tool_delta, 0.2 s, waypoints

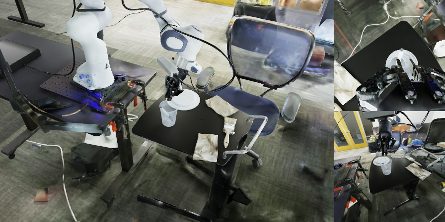R 7 838 1036, -35 92 -19, -46 0 89, 21. Camera 1014, 0 67 75, 100 0 0

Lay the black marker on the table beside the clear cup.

R490501511498502503499
